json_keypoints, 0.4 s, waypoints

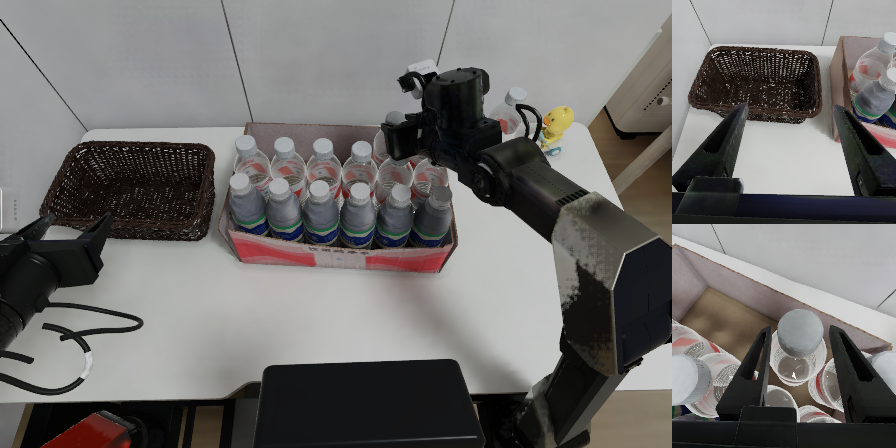R 453 -126 219, 79 35 -50, 40 -92 0, 42. L 231 294 297, 91 -2 -42, -2 -100 1, 65. Camera -16 -10 708, 49 -1 -87, -3 -100 0
{"right": {"points": [357.8, -167.7, 279.4, 440.1, -97.4, 218.9, 465.1, -154.6, 218.7]}, "left": {"points": [122.3, 295.9, 348.2, 230.3, 251.2, 297.7, 231.7, 336.6, 297.2]}}

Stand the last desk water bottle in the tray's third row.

{"right": {"points": [357.0, -179.8, 312.2, 441.6, -111.8, 251.9, 466.5, -170.0, 254.5]}, "left": {"points": [122.3, 296.0, 348.0, 230.4, 250.8, 297.7, 231.8, 337.2, 297.1]}}
